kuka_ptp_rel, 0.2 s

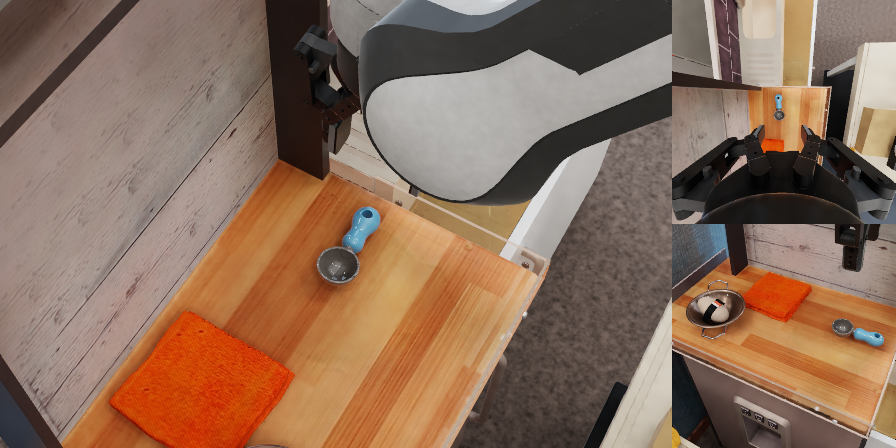R joints -4 -14 -7 -158 -5 149 36, 400 -71 185, 8 -3 -100, -100 -5 -8, 58. Camera 198 302 782, 28 -44 -85, -84 -54 0

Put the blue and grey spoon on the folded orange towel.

PTP_REL {A1 -0.22, A2 5.76, A3 -0.54, A4 0.15, A5 -0.29, A6 6.32, A7 -0.65}
GRIP(48.7)
